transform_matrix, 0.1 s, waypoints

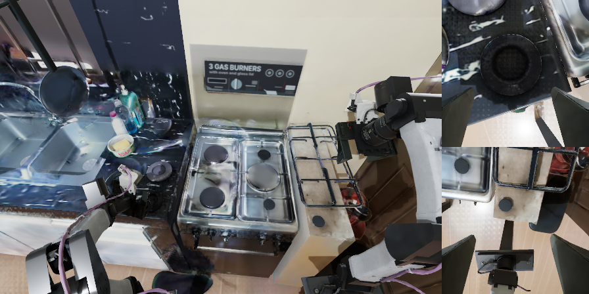R 274 -353 306, 43 0 -90, -1 -100 -1, 87. L 326 339 76, 71 -38 -60, -48 -88 -1, 87. Camera -114 51 821, 67 -3 -74, -8 -100 -3
right matrix: 0.902 -0.014 0.431 0.274 -0.016 -1.000 0.001 -0.353 0.431 -0.008 -0.902 0.306; gripper: 0.087
left matrix: 0.524 -0.476 0.706 0.326 -0.293 -0.879 -0.376 0.339 0.800 -0.010 -0.600 0.076; gripper: 0.087

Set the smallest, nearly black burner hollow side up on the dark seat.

left matrix: 0.508 -0.497 0.703 0.326 -0.289 -0.868 -0.405 0.336 0.812 0.003 -0.584 0.074
